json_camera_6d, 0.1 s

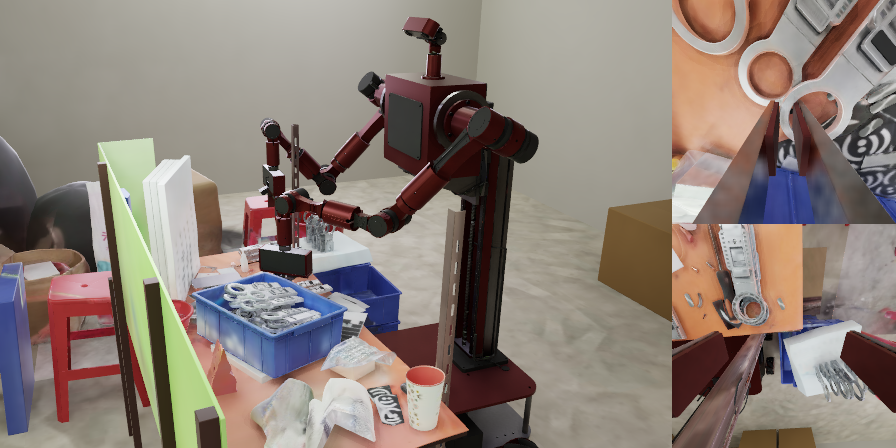R -225 -58 2352, 0 93 36, -34 -34 88, 92. L -152 214 1985, 1 94 34, 93 11 -34, 11. Camera 917, 0 -94 -34
{"right": {"position": [-0.225, -0.058, 2.352], "rotation": [-0.941, 0.117, -0.316, -0.337, -0.340, 0.878], "gripper": 0.092}, "left": {"position": [-0.152, 0.214, 1.985], "rotation": [0.362, -0.317, 0.877, 0.932, 0.114, -0.344], "gripper": 0.011}}

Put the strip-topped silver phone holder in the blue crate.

{"right": {"position": [-0.225, -0.058, 2.352], "rotation": [-0.941, 0.117, -0.317, -0.337, -0.340, 0.878], "gripper": 0.092}, "left": {"position": [-0.144, 0.176, 1.961], "rotation": [0.328, -0.305, 0.894, 0.945, 0.111, -0.309], "gripper": 0.000}}
